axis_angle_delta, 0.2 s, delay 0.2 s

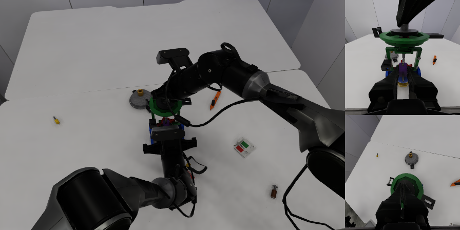R 449 20 198, 39 47 -79, 44 -85 -29, 0. L 410 19 98, 96 4 -27, 4 -100 0, 18. Camera 14 44 688, 60 -6 -80, -10 -99 0

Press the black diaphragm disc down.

right position: -0.2 -0.1 -0.5; rotation: -0.29 0.96 0.00 1.5
left position: 0.3 0.0 0.0; rotation: 0.59 -0.57 -0.58 0.6; gripper: 0.0
